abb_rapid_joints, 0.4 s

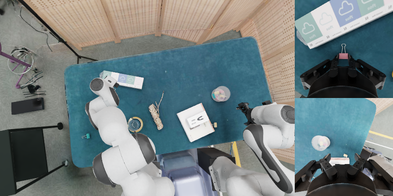R joints 0 -33 -10 -162 -7 129 20, 333 -303 211, 0 0 -100, -93 -36 0, 85. L joints 14 30 8 -121 -8 150 21, 534 470 19, 0 0 -100, -61 -79 0, 29. Camera 351 231 1181, 12 -1 -99, -6 -100 0
T_ROB_R: MoveAbsJ [0.0,-33.0,-9.8,-161.7,-7.0,128.8,20.4], vmax, fine, tool0;
T_ROB_R: g_MoveTo 84.8;
T_ROB_L: MoveAbsJ [13.8,30.0,8.0,-120.7,-7.8,150.4,20.5], vmax, fine, tool0;
T_ROB_L: g_MoveTo 29.4;

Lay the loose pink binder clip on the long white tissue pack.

T_ROB_R: MoveAbsJ [0.0,-33.0,-9.8,-161.7,-7.0,128.9,20.4], vmax, fine, tool0;
T_ROB_R: g_MoveTo 84.7;
T_ROB_L: MoveAbsJ [12.7,25.6,8.9,-121.0,-6.1,145.8,19.2], vmax, fine, tool0;
T_ROB_L: g_MoveTo 0.4;
